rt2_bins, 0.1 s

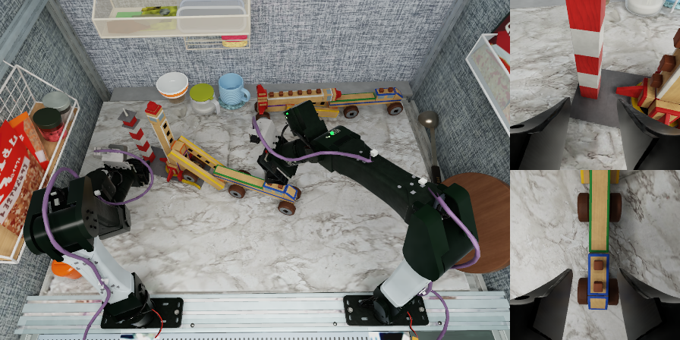R 323 -25 159, 23 67 -70, 94 -35 -2, 50. L 417 374 76, 98 -13 -12, -13 -99 2, 49. Camera -117 3 859, 54 1 -84, -1 -100 -2

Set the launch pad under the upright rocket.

0 128 128 128 128 128 128 105 128 128 128 129 128 128 105
